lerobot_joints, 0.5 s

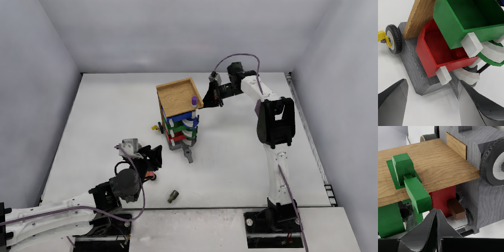R joints 11 140 118 -51 -67 16, 443 -60 124, -5 93 -37, 8 -36 -93, 0. L joints -65 48 14 25 -52 -28, 225 120 173, 97 -21 -8, -17 -92 37, 44. Camera -109 9 852, 53 -2 -85, -2 -100 1
{"right_j1.pos": 10.6, "right_j2.pos": 139.8, "right_j3.pos": 118.5, "right_j4.pos": -50.5, "right_j5.pos": -67.3, "right_j6.pos": 15.9, "right_grip.pos": 0, "left_j1.pos": -65.1, "left_j2.pos": 47.6, "left_j3.pos": 14.2, "left_j4.pos": 25.1, "left_j5.pos": -51.8, "left_j6.pos": -27.8, "left_grip.pos": 48}

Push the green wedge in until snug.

{"right_j1.pos": 9.1, "right_j2.pos": 144.0, "right_j3.pos": 127.6, "right_j4.pos": -57.7, "right_j5.pos": -70.4, "right_j6.pos": 14.6, "right_grip.pos": 0, "left_j1.pos": -65.1, "left_j2.pos": 47.6, "left_j3.pos": 14.2, "left_j4.pos": 25.1, "left_j5.pos": -51.8, "left_j6.pos": -27.8, "left_grip.pos": 48}
